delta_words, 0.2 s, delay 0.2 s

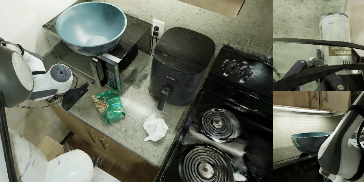R -400 816 505, -40 87 28, -57 0 -82, 53. Camera 900, 0 84 54, 100 0 0

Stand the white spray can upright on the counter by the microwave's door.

R right 13 up 10 away 12 tipaway 12 tipleft 15 close 40
